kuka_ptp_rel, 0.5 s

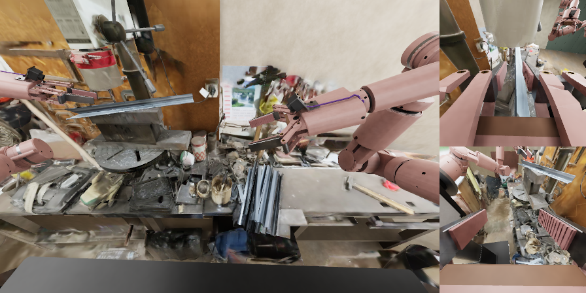R joints -29 81 105 -123 87 118 5, 335 -65 555, 11 88 -47, 99 -13 0, 81. L joints -141 -55 48 -97 -96 120 19, 487 400 570, 34 -88 -34, -93 -36 0, 28. Torso joints 270. Base. Head 0 41. Camera 60 -2 758, 75 1 -66, 3 -100 1

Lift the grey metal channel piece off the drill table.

L: PTP_REL {A1 1.58, A2 -1.46, A3 -0.74, A4 -1.42, A5 0.50, A6 0.00, A7 0.68}
L: GRIP(28.3)
